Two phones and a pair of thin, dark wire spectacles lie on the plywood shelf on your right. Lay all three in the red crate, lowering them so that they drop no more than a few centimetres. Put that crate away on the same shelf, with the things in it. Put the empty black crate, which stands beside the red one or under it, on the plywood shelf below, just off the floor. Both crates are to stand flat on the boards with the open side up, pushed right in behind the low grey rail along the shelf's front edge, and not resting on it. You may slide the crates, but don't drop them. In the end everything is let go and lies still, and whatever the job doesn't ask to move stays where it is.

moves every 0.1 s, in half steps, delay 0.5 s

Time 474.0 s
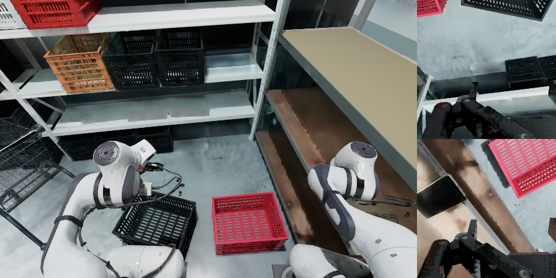C547 R625706354509599511413503549088e582619235 L435678369501589547400499505087e440635220

R526552477480526503500
R532544475486524503500
R535538471491524503500
R540526468497524505500
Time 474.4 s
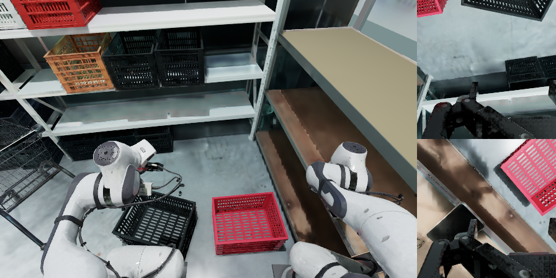C547 R630719348507599492424511564088e583612249 L435678369501589547400499505087e440635220

R543522464502522506500
R546516461508520504500
R547512457512520504500
R550506454514520504500
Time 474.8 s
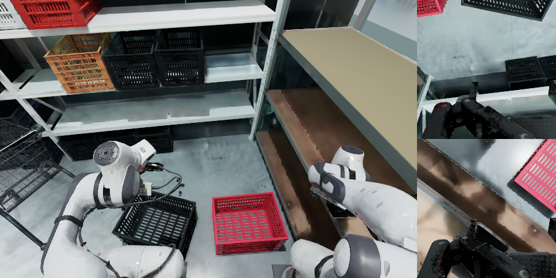C547 R636729343502598479437517576088e586608260 L435678369501589547400499505087e440635220

R550504454515520506500
R546504455512518504500
R545506453512516504500
R540504451509514503500
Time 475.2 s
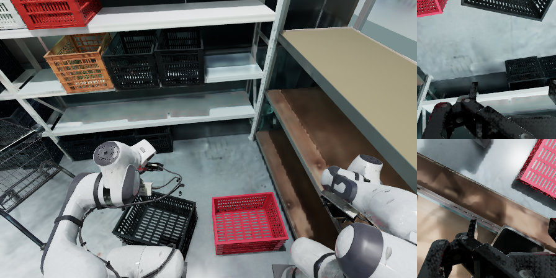C547 R645732335495599484450511586088e587608261 L435678369501589547400499505087e440635220

R539504447506512504500
R534502444503510503500
R533502440501508502500
R530504437499506503500
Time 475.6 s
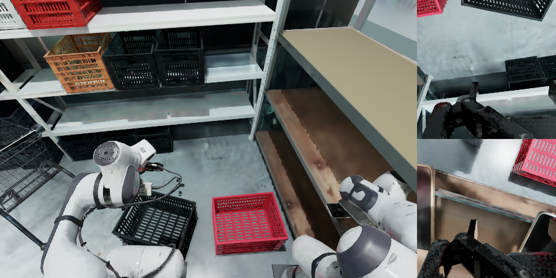C547 R655733325490599494463501593088e585609258 L435678369501589547400499505087e440635220

R528502438497504503500
R517500463
R514500468498502501500
R514502466498504501500
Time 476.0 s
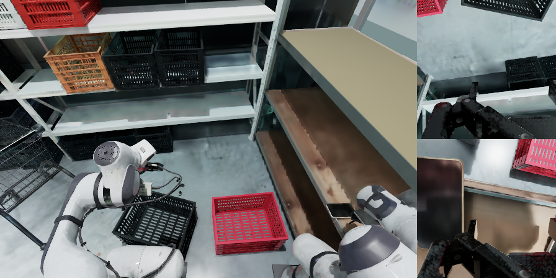C547 R663734313487599498471498596088e584609257 L435678369501589547400499505087e440635220

R517502456
R511502477
R508502485498500501500
R508502480
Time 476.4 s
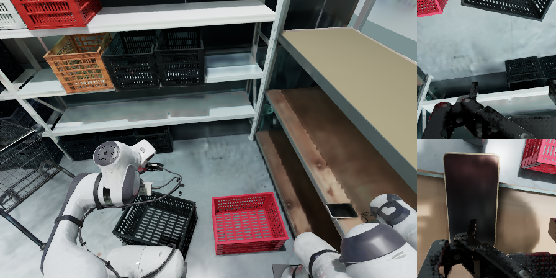C547 R667734305486599498473499596088e584609257 L435678369501589547400499505087e440635220

R511500477498502501500
R508500480
R506500485
R506502485499502503500
